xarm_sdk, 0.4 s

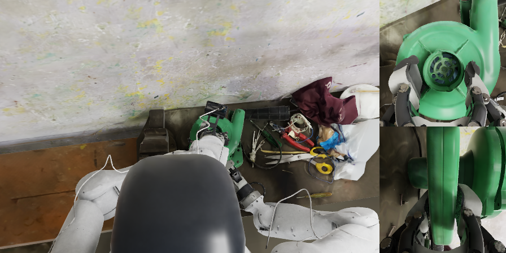R 367 -160 80, 83 55 -4, 5 0 100, 32. L 455 -132 192, 61 -18 -78, -33 -94 -4, 63. Camera 56 -31 1208, 39 -2 -92, -6 -100 -1
right.set_servo_cartesian([367.2, -159.6, 80.1, 92.4, -1.9, 123.5])
right.set_gripper_position(228)
left.set_servo_cartesian([454.9, -132.1, 192.2, -177.3, -39.0, -20.7])
left.set_gripper_position(446)

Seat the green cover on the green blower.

right.set_servo_cartesian([367.2, -159.4, 80.4, 92.4, -1.9, 123.6])
right.set_gripper_position(4)
left.set_servo_cartesian([453.3, -131.7, 186.7, -177.7, -38.6, -13.4])
left.set_gripper_position(158)
